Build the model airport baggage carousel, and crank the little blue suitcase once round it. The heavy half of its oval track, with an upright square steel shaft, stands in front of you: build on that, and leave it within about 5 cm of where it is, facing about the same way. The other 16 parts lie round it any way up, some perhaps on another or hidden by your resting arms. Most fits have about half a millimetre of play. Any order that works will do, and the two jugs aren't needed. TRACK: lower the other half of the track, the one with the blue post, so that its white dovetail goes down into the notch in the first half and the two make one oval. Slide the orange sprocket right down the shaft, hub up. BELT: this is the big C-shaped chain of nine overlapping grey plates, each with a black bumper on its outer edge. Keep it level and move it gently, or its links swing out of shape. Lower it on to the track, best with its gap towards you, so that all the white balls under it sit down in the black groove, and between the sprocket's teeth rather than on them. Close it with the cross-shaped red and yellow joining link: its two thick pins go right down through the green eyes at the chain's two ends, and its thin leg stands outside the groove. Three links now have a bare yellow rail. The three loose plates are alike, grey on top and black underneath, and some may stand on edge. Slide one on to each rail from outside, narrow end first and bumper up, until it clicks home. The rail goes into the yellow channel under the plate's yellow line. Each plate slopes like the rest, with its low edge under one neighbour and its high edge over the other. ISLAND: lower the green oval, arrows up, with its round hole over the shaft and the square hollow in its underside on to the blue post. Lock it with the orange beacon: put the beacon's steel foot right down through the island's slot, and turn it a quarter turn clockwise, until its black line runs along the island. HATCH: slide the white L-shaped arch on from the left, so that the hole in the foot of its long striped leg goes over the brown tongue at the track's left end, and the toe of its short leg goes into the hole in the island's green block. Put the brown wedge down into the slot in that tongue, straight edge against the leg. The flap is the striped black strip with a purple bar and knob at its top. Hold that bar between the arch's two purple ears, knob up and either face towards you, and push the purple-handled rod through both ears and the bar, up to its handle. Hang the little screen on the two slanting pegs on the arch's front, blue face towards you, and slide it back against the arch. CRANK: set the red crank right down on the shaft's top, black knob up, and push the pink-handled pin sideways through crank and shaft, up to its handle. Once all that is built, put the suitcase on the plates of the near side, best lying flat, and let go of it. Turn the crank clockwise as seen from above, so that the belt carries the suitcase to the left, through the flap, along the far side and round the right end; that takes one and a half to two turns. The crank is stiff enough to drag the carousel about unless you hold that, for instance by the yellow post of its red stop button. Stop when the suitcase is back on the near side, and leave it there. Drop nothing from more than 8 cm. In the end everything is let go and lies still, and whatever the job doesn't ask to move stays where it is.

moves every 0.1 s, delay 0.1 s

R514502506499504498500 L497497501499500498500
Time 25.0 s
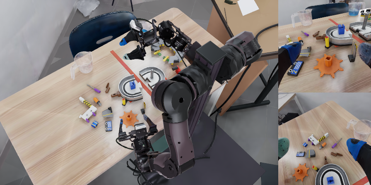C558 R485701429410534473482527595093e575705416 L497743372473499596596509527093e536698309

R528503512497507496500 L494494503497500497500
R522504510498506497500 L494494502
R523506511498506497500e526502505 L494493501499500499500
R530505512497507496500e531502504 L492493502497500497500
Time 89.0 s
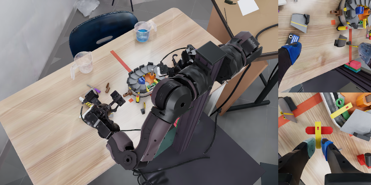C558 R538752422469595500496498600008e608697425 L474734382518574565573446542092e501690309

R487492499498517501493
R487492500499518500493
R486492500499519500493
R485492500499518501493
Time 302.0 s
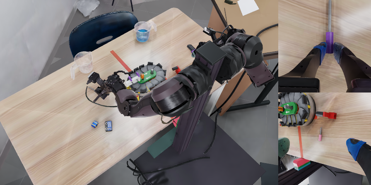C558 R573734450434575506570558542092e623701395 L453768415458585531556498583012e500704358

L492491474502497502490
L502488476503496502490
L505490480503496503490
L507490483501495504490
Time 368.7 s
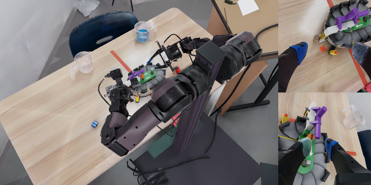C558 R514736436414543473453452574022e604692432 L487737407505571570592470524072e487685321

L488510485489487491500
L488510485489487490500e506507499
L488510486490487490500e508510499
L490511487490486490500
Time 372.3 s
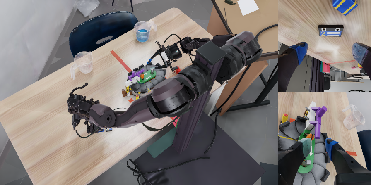C558 R515736436414543473453452574022e604692432 L463760373541591506488499599072e485693346

L503507501
L507515502501500499500
L507511503
L506509503
L505510503
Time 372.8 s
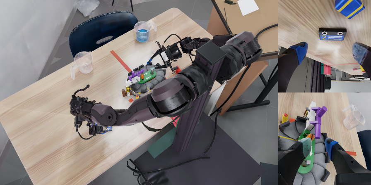C558 R515736436414543473453452574022e604692432 L465764373541591505489499599072e486695348

L507511503
L505507502
L504506501
L503506501
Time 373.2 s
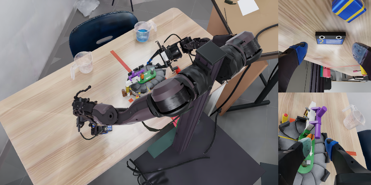C558 R515736436414543473453452574022e604692432 L466768374541591505489499599072e487696350

L504507501
L502504502
L502504502
L502505503
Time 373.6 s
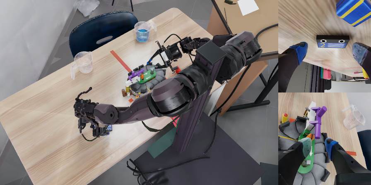C558 R515736436414543473453452574022e604692432 L467770374541591505489499599072e487696351

L502504502
L501502502501499499460
L501501502501500500460
L500501501500500500460
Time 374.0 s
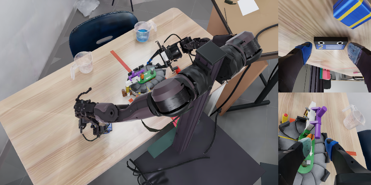C558 R515736436414543473453452574022e604692432 L468771374542591506489498599050e487696353

L501501499500500500460
L500501499500499500460e501501498
L501501498500500500460
hold
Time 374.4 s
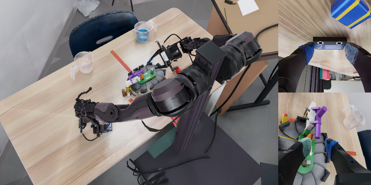C558 R515736436414543473453452574022e604692432 L468771375542591507488498599050e487696353

L501501498
hold
hold
R505500501496503499540 L501490500
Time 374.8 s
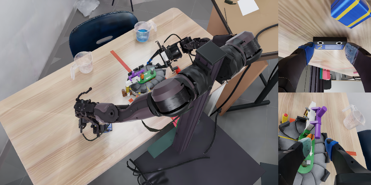C558 R515736436414543473453452574022e605692432 L468771375542591507489497599050e488696350

R510500503493507498540 L501480501
R517501505491509496540 L502480504503504506490
R520502504489510495538 L504484508506506512490
R521502505489511495525 L512489511507509514490
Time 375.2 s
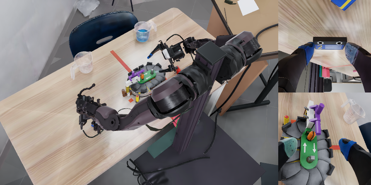C558 R519735438412542478461464585083e609691430 L470764378535593508492494600050e490699342

R522502504489512495510 L513492511507510515490
R522502504489512494500 L514492513507510514490
R522503504489511494500 L516492516508508514490
R522502506489512495500 L519493518508509513490
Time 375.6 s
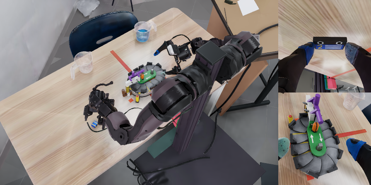C558 R527735439412545484474483595092e616688429 L473761382514598513509485599050e499704334

R522502506489512495500 L517493516508509513490
R522501505489512495500 L515492516508509514490
R522502505489512495500 L515492516507509514490
R522502505489512495500 L516492516507509514490e528510498
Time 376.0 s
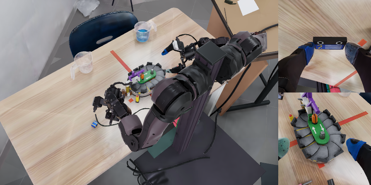C558 R535735441413548492491501600092e622684428 L478758388494597523525479595050e509708331

R523502506489511494500 L517492517507509514490e532510500
R522501506489511494500 L517492518508508513490
R522501506489512495500 L516491517508509513490
R522502505489512495500 L517492516507510514490
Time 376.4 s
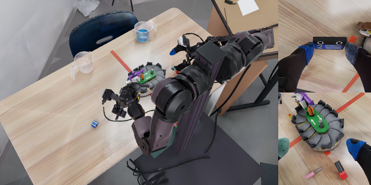C558 R542734443415552497508518598092e626678427 L484755394477591534541478588050e519710330

R523502505489512494500 L516492516507510514490e532503500
R522502505489511494500 L517492517507510513490e534503501
R522502505489511494500 L517492516508507512490
R522501506489511494500 L516492516508509514490
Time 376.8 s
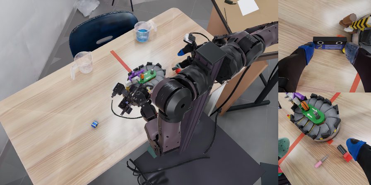C558 R550735444418558502526534590092e629671427 L489752400463581546557480580050e529711328

R522501506490511494500 L517492517507510514490
R522501506490511494500 L516493516506509514490
R522501505489511494500 L516492516506509514490
R523503505491511495500 L515494514506509512490
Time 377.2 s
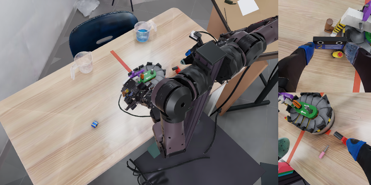C558 R558734447422563505543546578092e631666427 L494749406453566559570487570050e533710326

R515502501493506496500 L509497509503506506490
R518505497488508494500e521534457 L508497508503505507490
R525505498484513493500e522549441 L508494512505506510490
R534505502483518493500e518551436 L511496512504507509490
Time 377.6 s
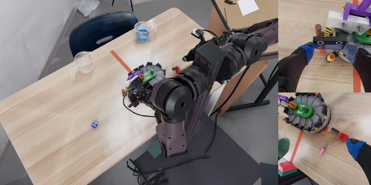C558 R559733447425566503547550572092e634669421 L498747410451556567577492563050e534709325

R533504505487517494500 L507497508502504505490
R524503504490514497500 L506497506502503504490
R515503501492509498500e498521476 L505496506503503505490
R509500504495508500500 L505498506502503504490
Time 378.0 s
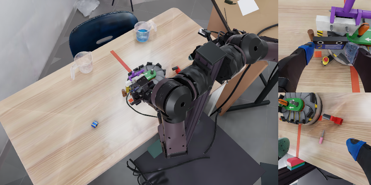C558 R569734447431573503562556555092e637680407 L500746412450549571580497560050e534709325

R506499506496507500500 L504498505501503503490
R507500505496506499500e495514490 L504497506502503504490
R507499505496507499500 L504496507502503505490
R507499506496507499500 L504497507502503504490
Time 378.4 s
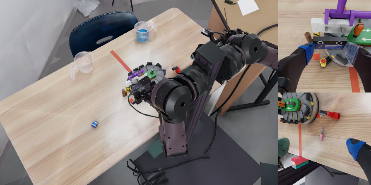C558 R572734449433574504568558546092e635685403 L502746413449545574583500556050e535709325

R505499504497504499500e493513492 L503496506502503503490
R502499503499503500500e494511494 L501497505
R499499504500503502500 L500497504
R500500503 L499498503
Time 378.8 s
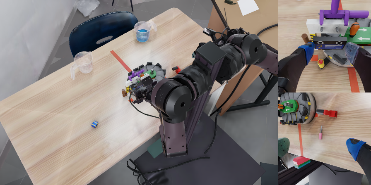C558 R573734449434575504569559543092e634687401 L503746414450543575583501555050e535709326

R500500503 L499498503
R500500502 L499498503
L500498502
hold
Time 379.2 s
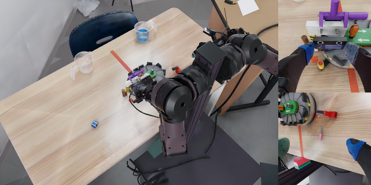C558 R573734449434575504569559542092e634688401 L503745415450543575584501555050e534710326

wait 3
L498501501
L496503503500501499490
L496503503
L495502502
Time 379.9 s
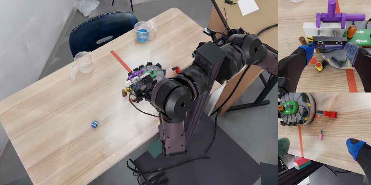C558 R573734449434575505569559542092e634688401 L503745416452543576585500553050e534710327

L496501501
L497501500
L498501499
L498501499
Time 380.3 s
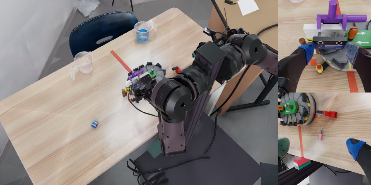C558 R573734449434575505569559542092e634688401 L502746417452543576585500553050e533710327

L498501499
L498501499
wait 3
L499501501
L497502501
L497501502
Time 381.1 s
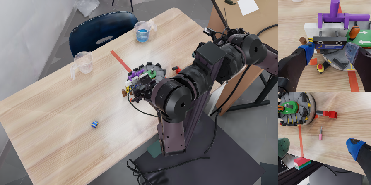C558 R573734449434575505569559542092e634688401 L501746417452543576584500554050e533710327

L497501503
L499500502
hold
hold
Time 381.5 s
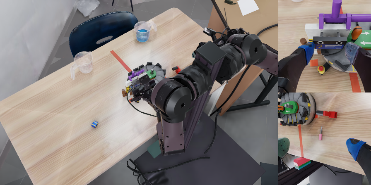C558 R573734449434575505569559542092e634688401 L500747417451543576584501554050e533710328

hold
L502498498
L504497496501500500490
L502499499
L499502502
L498501503
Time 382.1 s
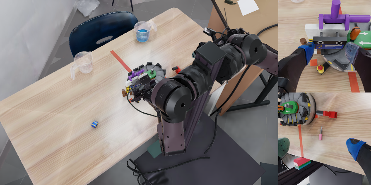C558 R573734449434575505569559542092e634688401 L501746417451543576584500554050e533710328

hold
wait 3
L502500498
L504499496
L502501498
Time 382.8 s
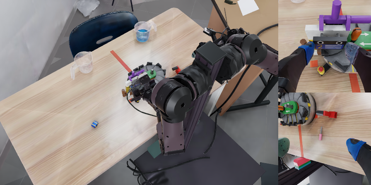C558 R573734449434575505569559542092e634688401 L501746417451543576584500554050e533710328

L499502502
L498501502
hold
hold
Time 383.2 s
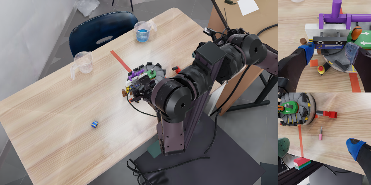C558 R573734449434575505569559542092e634688401 L501747417451543576584501554050e533711328

hold
L500500502500499500490
L500500502
L499500502
L498500502
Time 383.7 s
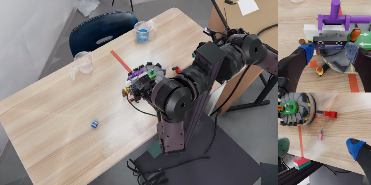C558 R573734449434575505569559542092e634688401 L501747418451542576584500554050e533711329

L498500502
L498501501
L498501501
L499501502
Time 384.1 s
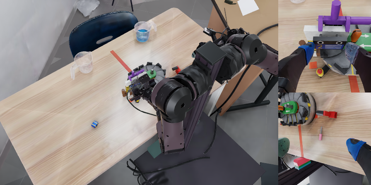C558 R573734449434575505569559542092e634688401 L500747418451542576584500554050e533711329

hold
Le495500500
Le495500499
hold
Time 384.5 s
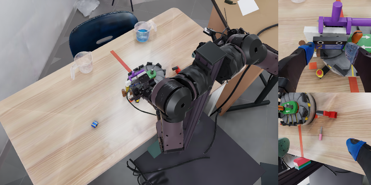C558 R573734449434575505569559542092e634688401 L500747419450543575583500555050e532711330

hold
hold
L499501502
L498502504
L497502504
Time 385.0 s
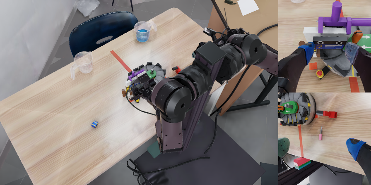C558 R573734449434575505569559542092e634688401 L499747420450543576584501555050e531711330

L497502503
L497501502
L498501502
L498501502
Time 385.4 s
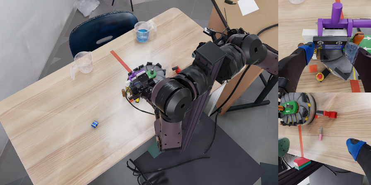C558 R573734449434575505569559542092e634688401 L499748421451543576584501554050e531712331

hold
hold
hold
L499500500500500500514
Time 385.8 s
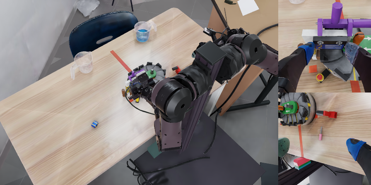C558 R573734449434575505569559542092e634688401 L498748421451543576584501554050e530712332

hold
hold
L499500499500500500491
L500500499500500500490
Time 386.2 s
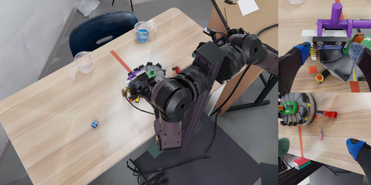C558 R573734449434575505569559542092e634688401 L499748421451543576584500554058e530712332

L500500499499500500495
hold
hold
hold
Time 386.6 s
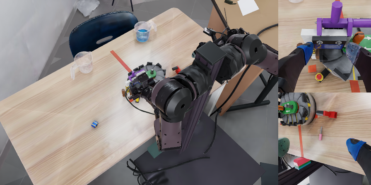C558 R573734449434575505569559542092e634688401 L499748421451543576584500554053e531712331

L504496493
L507493488
L507496489
L510491485
L513482480
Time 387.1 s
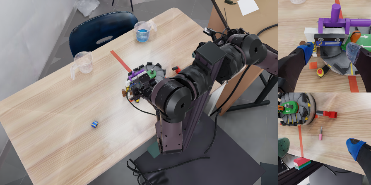C558 R573734449434575505569559542092e634688401 L501744417451543576584500555053e532710328

L511488486
L506499494
L502502498
L501502498
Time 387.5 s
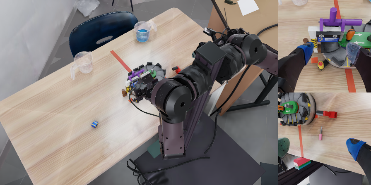C558 R573734449434575505569559542092e634688401 L503741414451543576584500554053e533709324

L501502498
L501502498
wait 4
R498501501502495497460 L490499503499501497540
R496503501503491494460 L481498505498502493540
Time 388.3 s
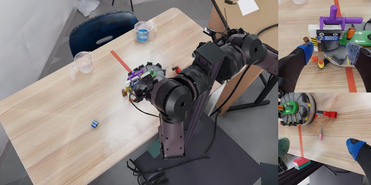C558 R573734449434575504569558543078e633688402 L504742413454546575585499553068e531709323

R493505501504487492460e490509514 L470492505499502492525
R491506501505484491477e487512515 L468491502499502490506
R486503503505484493490 L468491498498503490500
R487503503505483492500 L470490495498503490500
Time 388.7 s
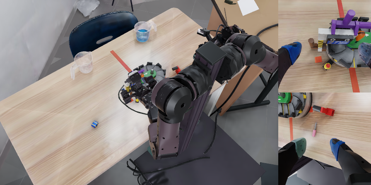C558 R570737449444583496565547559037e630690408 L493741413465556575586487550092e523709324

R490504505506483491500 L471490491497503489500
R491504505506483491500e485507517 L473490488497503488500
R491504504506483491500e483509516 L472490482497503487500
R486503504505484493500 L472490478496504486500
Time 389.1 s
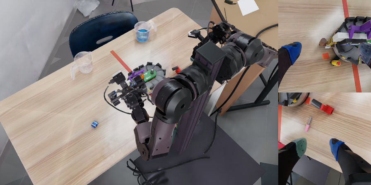C558 R568740450458590491555533577037e626691415 L484739408483566573584471546092e514706322

R487504502505484493500 L473491472496504486500
R488503504505484492500 L476491469496504486500
R491501502503490495500 L484494479497501492500
R491501503503491496500 L488495477497501492500
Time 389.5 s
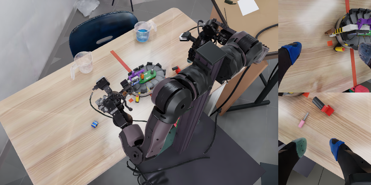C558 R564741451470595489542524588037e620693421 L475736397498572569580459545092e507701318

R493504502504487494500e489497514 L494495470497504487500
R492503501503489495500e492495513 L489497472496501491500
R493503503504489494500 L494497474497501493500e503497494
R494504505505486492500 L501496472498502492500e507498493
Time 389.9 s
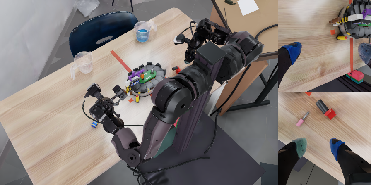C558 R562743451480597489529516594037e616693425 L474735387514575565575449542092e505697315

R493502501503490495500 L499497481500499495500
R490502501503490495500 L500500493
R492505501504486492500e485495514
R488506500504483492500e482494516
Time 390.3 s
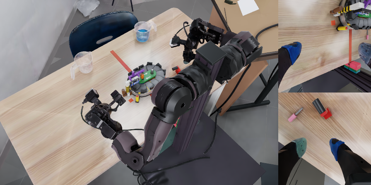C558 R559746451493599491514510598037e610693428 L474735382517574565572446543092e506697313

R490504504506483491500
R489503505506483491500
R487504501504483492500 Le503505504
R487505501504483492500e479495511 Le503505504
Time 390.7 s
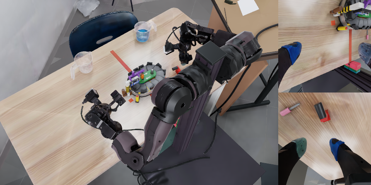C558 R556748453507600498491502600037e603693432 L474734382517574565572446543092e506697313

R489505501504485492500e480492512
R493502503504490494500
R493501503503491495500
R494503502503489494500
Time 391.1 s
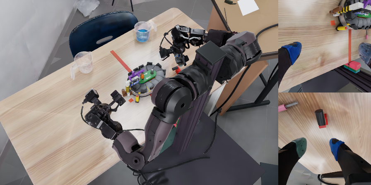C558 R553749453516599504476500597037e596691435 L474734382517574565572446543092e507698314

R494504501503489494500e486492508
R493504500503490495500e487489509
R494501504504490494500
R496500503502494497500
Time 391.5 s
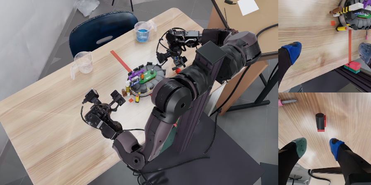C558 R551751453523597511462498592037e592690437 L474734382517574565572446543092e507698314

R497500500
hold
hold
R504508501
R506515502
